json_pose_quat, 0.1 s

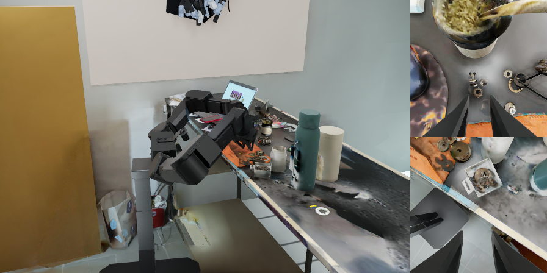R 451 -277 164, 30 30 -90, 70 -71 0, 36. L 618 290 42, 52 5 -85, 9 -100 0, 26. Base. Camera 76 -1732 756, 13 93 -34, 99 -13 0
{"right": {"position": [0.451, -0.277, 0.164], "rotation": [0.085, -0.903, -0.370, -0.203], "gripper": 0.036}, "left": {"position": [0.618, 0.290, 0.042], "rotation": [0.013, -0.962, -0.045, -0.269], "gripper": 0.026}, "base": [0.000, 0.000, 0.000]}

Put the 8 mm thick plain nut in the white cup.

{"right": {"position": [0.451, -0.277, 0.165]}, "left": {"position": [0.618, 0.292, 0.038], "rotation": [0.013, -0.962, -0.047, -0.269]}}
